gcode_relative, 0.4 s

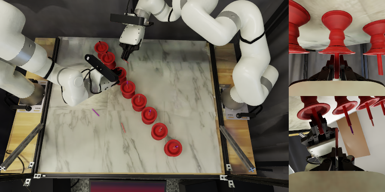R 137 46 178, -91 33 -24, -40 -85 33, 4. L 102 82 96, 67 -58 -47, 65 76 0, 11. Camera -341 -27 947, 35 -3 -94, 1 -100 3

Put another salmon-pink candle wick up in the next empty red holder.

T1 G91 G1 X-14.3 Y22.6 Z6.9 A20.1 B5.2 C4.1 S0.7
T2 G91 G1 X0.0 Y0.0 Z0.0 A0.0 B0.0 C0.0 S8.1
